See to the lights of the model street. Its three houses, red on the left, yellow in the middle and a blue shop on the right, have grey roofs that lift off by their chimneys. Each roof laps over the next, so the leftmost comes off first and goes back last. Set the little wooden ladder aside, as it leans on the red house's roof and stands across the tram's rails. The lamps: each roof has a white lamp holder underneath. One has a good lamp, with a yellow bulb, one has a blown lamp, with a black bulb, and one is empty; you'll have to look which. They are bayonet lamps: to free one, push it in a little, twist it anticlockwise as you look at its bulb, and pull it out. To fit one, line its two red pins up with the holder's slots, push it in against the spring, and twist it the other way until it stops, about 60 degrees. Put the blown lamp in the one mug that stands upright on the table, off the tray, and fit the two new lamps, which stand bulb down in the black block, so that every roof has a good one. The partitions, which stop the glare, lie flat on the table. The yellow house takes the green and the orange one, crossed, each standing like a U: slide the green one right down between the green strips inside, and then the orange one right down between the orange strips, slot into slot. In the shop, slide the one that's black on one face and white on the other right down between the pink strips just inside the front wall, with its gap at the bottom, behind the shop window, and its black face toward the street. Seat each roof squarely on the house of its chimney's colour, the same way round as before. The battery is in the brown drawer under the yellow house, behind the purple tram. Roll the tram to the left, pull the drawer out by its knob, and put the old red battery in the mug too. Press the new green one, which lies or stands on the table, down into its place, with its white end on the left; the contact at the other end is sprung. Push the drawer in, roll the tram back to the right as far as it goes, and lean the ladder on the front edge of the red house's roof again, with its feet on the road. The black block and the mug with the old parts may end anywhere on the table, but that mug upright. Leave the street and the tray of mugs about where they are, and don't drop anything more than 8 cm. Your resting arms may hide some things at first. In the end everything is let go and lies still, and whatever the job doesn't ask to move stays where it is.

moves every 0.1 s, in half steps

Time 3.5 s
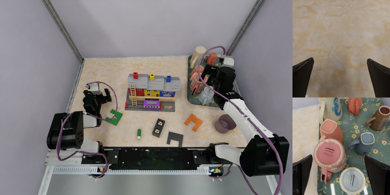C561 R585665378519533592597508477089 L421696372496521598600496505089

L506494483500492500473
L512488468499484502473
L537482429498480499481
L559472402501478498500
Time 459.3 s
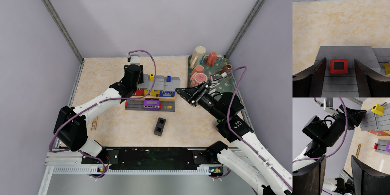C561 R529637335434501575531591526042 L478665383505537593600499495046

L470388457518502488500
L464384447515504489500
L439412464491504510500
L417436487468504527500
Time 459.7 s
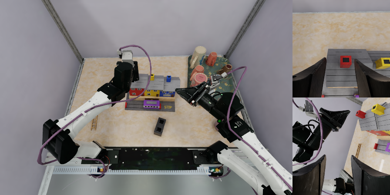C561 R529637335434501575531591526042 L473649378507532595600495494046

L378460508456500536500
L353484510449498538500
L346550481445500537500
L353590460444500531500
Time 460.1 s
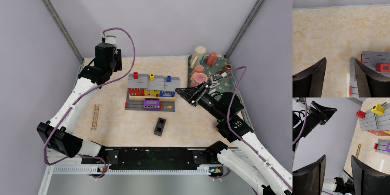C561 R529637335434501575531591526042 L452642383497545589600506501046

L375614441449504522500
L391618435455504515500
L404610432465506509500
L411594436476504504500
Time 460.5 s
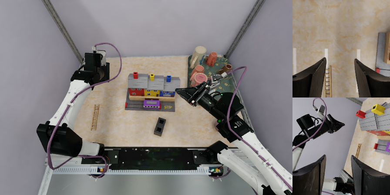C561 R529637335434501575531591526042 L432663376489567573599514502046

L421594430477506500500
L428594428480504499500
L435598415477504494500
L440600406473504491500
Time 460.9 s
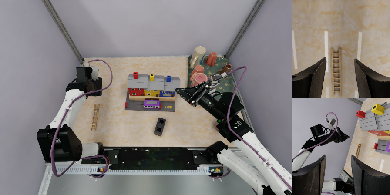C561 R529637335434501575531591526042 L416685360488581557599513503046

L450606390462502486500
L460614382451500481500
L482598409455502484500
L496586435458504485500
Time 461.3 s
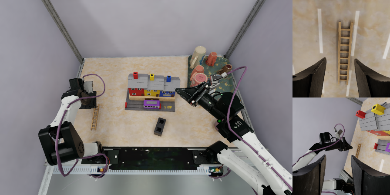C561 R529637335434501575531591526042 L408701345491592539600507507046

L508560463470506490500
L510538476479506493500
L503504495495504497500
L499482510506504500500
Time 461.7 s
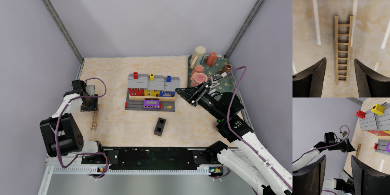C561 R529637335434501575531591526042 L409707344494595531600504505046

L499480510506504500500
L499480510506504502500
L497482510506504502500
L497480510506504502500
L498482508506504502500
L498482508506504502500
L498482508506504502500
L498482508504504501500
L498482506504504501500
L498482506504504501500
L498482506504504501500
L498482506504504501500
L498482506504504501500
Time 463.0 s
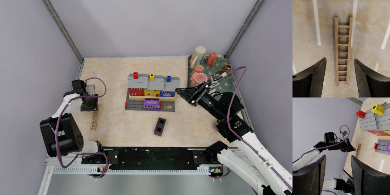C561 R529637335434501575531591526042 L408707344494595532600504505046

L498482506
L501484504
L501488502
L502492499
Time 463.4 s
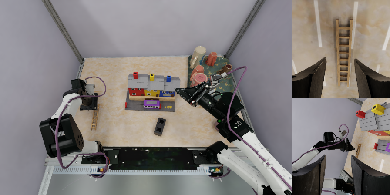C561 R529637335434501575531591526042 L408706345494594534600505504046

L503494497
L502494499
L503494497
L502494499
L503494497
L502494499
L503494497
L503494497
L502494499
L503510495494500498508
L502524492488500497508
L504542486483500495506
L507560481475500492500
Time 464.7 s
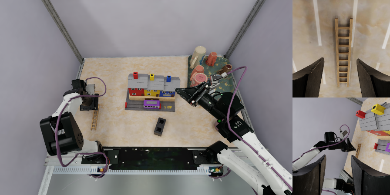C561 R529637335434501575531591526042 L408707345495595532600504504054

L507558479475500493500
L507550481477500494500
L506542483481500495500
L505538483483500495500
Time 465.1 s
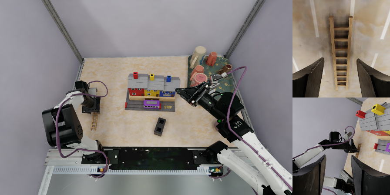C561 R529637335434501575531591526042 L409715342498598521600502504054

L504534485485500496500
L504530485486500496500
L503522488490500497500
L503518490492500498500
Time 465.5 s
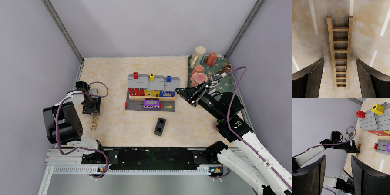C561 R529637335434501575531591526042 L409716342498598518600501503054

L503518490492500498500
L503518490492500498500
L503518488492500498500
L503518490492500498500
L503518490492500498500
L503518488492500498500
L503518490492500498500
L503518490492500498500
L503518490492500498500
L503518490492500498500
L504518491492500498500
L503518490492500498500
L503518488494500498500
L503518490
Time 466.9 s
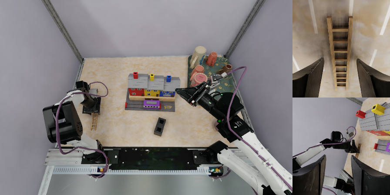C561 R529637335434501575531591526042 L409716342499599517600501503054

L503518490
L503518490494500498492
L503518490494500498492
L503518490494500498484
L499518489496500501484
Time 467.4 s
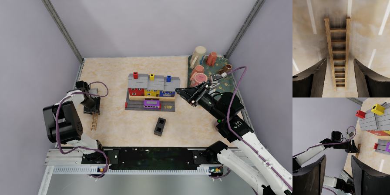C561 R529637335434501575531591526042 L410716342500598517600499503040

L499518489495500503484
L500518485493500502484
L498518485493498502484
L498518483493498502484
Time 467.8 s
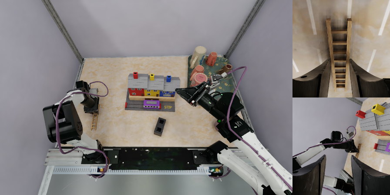C561 R529637335434501575531591526042 L410716342501598518600499503029

L498518485493498502492
L498518483493498502492
L498518483493498502492
L498518485493498502490
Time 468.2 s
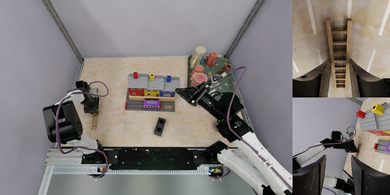C561 R529637335434501575531591526042 L410716342501598518600499503029

L498518483493498502490
L498518483493498502490
L499518481491498502490
L499518481491498502490
L495484497501498504490
L489450512513498507490
L489418510518500517490
L492388508524500527490
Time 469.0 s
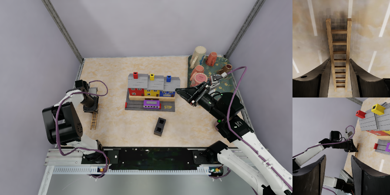C561 R529637335434501575531591526042 L409712343498598522600501503029

L512376470533500540490
L535382430539500547490
L556386428562502547490
L558390443582500544490
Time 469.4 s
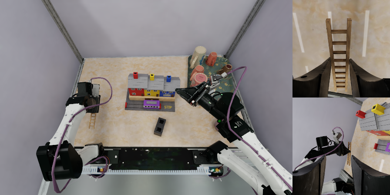C561 R529637335434501575531591526042 L415695339484588544598519498029

L566388492602498528490
L575386528617496512490
L602398560613494488490
L623402577607492468490
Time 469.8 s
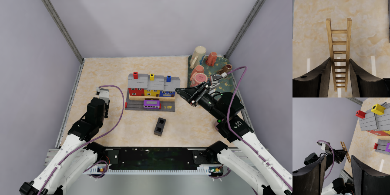C561 R529637335434501575531591526042 L431680338486553584596530497029

L638412575595490450490
L646414565587488436490
L647430540575490426490
L643440522566494422490
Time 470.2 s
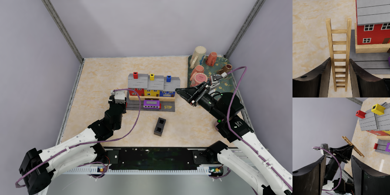C561 R529637335434501575531591526042 L457675347499523597599515498029

L624468516551498431490
L608488515538500440490
L568494534527500459490
L539498549518502478490
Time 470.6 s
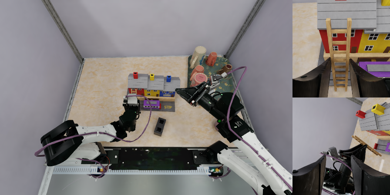C561 R529637335434501575531591526042 L476681350506510599600500494029

L513486547514500485490
L504478540511498488490
L502492517505500495490
L494512498499502504490
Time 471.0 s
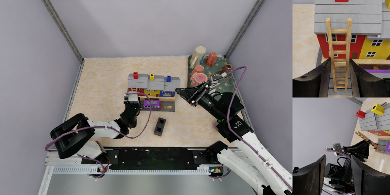C561 R529637335434501575531591526042 L477683356505508600600498495029

L491514494
L491510494
L491508496
L491508496
L491508496
L491508496
L491506496
L491508494
L491508494
L491508494
L491508494
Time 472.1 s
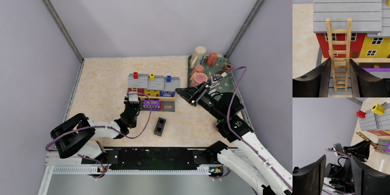C561 R529637335434501575531591526042 L477684356506508600600500494029

L491508494
L493504496
L496498499
L498494499
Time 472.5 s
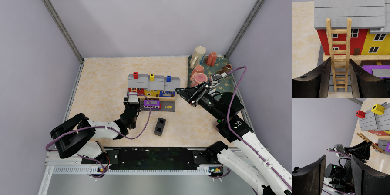C561 R529637335434501575531591526042 L476685355505509599600501494029

L498494499
L498494499
L498494499
L498494499
L498494499
L498494499
L500494500
L500494500
L509476513506500491490
L519458523512502485490
L522456537513502483490
L524456550512504485490
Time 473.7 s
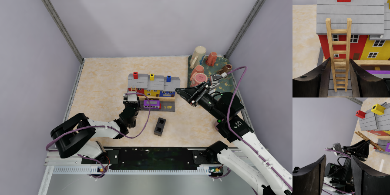C561 R529637335434501575531591526042 L476683357505506600600497495029

L522470549509504488490
L520484542508504492490
L519496530506504493490
L519500521505504495490
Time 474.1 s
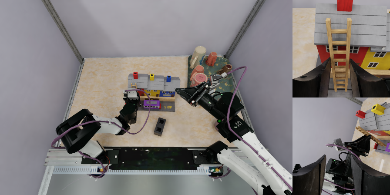C561 R529637335434501575531591526042 L476683362504505600600495496029

L510514511502504499490
L501528502497502503490
L498534499494502507490
L497538497491502510490
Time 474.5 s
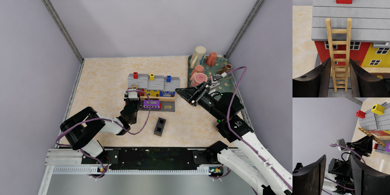C561 R529637335434501575531591526042 L476686362505506600600497496029

L500528500492502508490
L501518502494502507490
L501516502495502505490
L501516502495502505490
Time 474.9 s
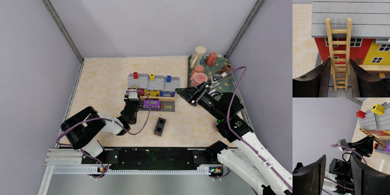C561 R529637335434501575531591526042 L476687362504507600600498496029

L504514501495502505490
L504514501495502505490
L504514501495502505490
L504512501
L504512501
L504512501
L504512501
L504512501
L504512501
L504512501
L504512501
L502508501498502501522
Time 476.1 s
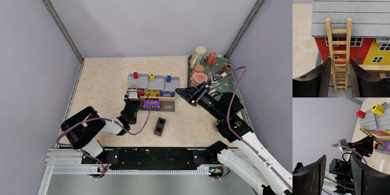C561 R529637335434501575531591526042 L476688362504507600600498496029

L500502500500500500522
L502502501500500500518
hold
L499502502
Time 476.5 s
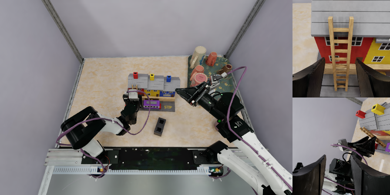C561 R529637335434501575531591526042 L476688362504508600600499496050

L498502501500498500500
L493496480501494498500
L490488458501490496500
L487484431499490496500
L486474412498492493500
L486462418498494491500
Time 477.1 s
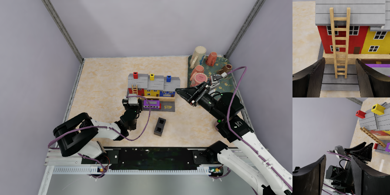C561 R529637335434501575531591526042 L476686354504508600600500496050

L486460428498494491500
L490470450500496494500
L494484466500498494500
L495512486496498507500
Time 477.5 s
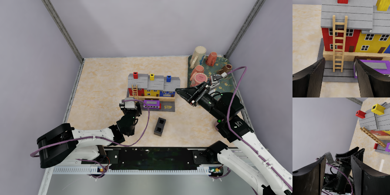C561 R529637335434501575531591526042 L476678345505505600600493495050

L496530499492500516500
L498528501494502515500
L498524501495502511500
L500514500496500507500
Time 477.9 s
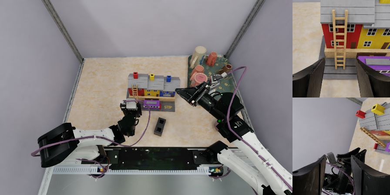C561 R529637335434501575531591526042 L475680345505508600600498495050

L498510499
L498510499
L499508502
L499506502
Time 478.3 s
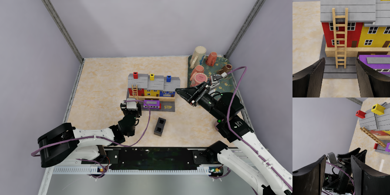C561 R529637335434501575531591526042 L475681345505508599600499495050

L499504502
L499504502
L499504502
L499504502
L499504502
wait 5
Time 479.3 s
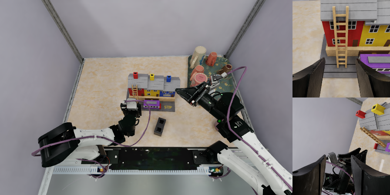C561 R529637335434501575531591526042 L475682345505509599600501495050

hold
hold
hold
hold
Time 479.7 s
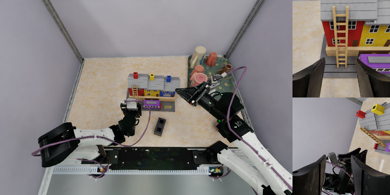C561 R529637335434501575531591526042 L475682345505509599600501495050

hold
hold
hold
hold
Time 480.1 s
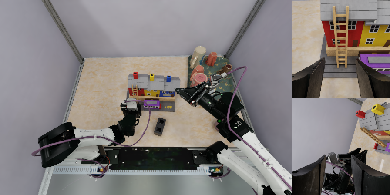C561 R529637335434501575531591526042 L475682345505509599600501495050

hold
hold
hold
hold
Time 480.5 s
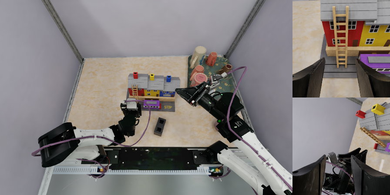C561 R529637335434501575531591526042 L475682345505509599600501495050

done
